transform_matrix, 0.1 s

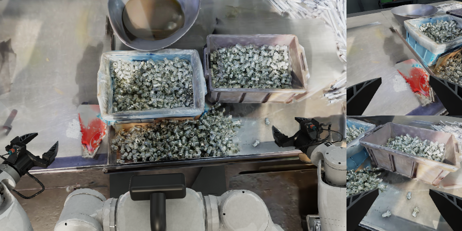R 281 -449 207, 71 23 -66, 32 -95 2, 89. L 258 406 229, 75 -32 -58, -40 -91 -2, 90. Camera 17 -37 1169, 32 -1 -95, -4 -100 -1
right matrix: 0.624 0.317 0.715 0.281 0.223 -0.948 0.226 -0.449 0.749 0.018 -0.662 0.207; gripper: 0.089
left matrix: 0.526 -0.405 0.748 0.258 -0.254 -0.914 -0.316 0.406 0.812 -0.023 -0.584 0.229; gripper: 0.090

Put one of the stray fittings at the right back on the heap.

right matrix: 0.738 0.277 0.616 0.312 0.217 -0.961 0.172 -0.463 0.639 0.007 -0.769 0.165
